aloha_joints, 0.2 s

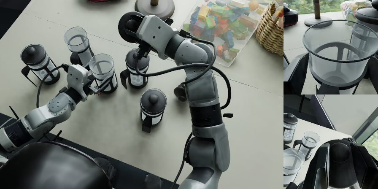R joints -75 -25 23 24 22 15 51, 388 72 300, 30 95 -12, 86 -21 47, 26. L joints -7 57 -23 -20 -52 2 15, 347 159 113, 95 -27 -15, -27 -96 1, 68. Camera 83 -70 686, 37 14 -92, 35 -94 0
[-0.117, 0.988, -0.400, -0.348, -0.908, 0.029, 0.262, 0.82, -1.314, -0.430, 0.405, 0.410, 0.386, 0.260, 0.895, 0.31]

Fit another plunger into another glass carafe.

[-0.116, 0.988, -0.400, -0.348, -0.907, 0.028, 0.262, 0.64, -1.433, -0.270, 0.393, 0.379, 0.494, 0.684, 0.696, 0.00]
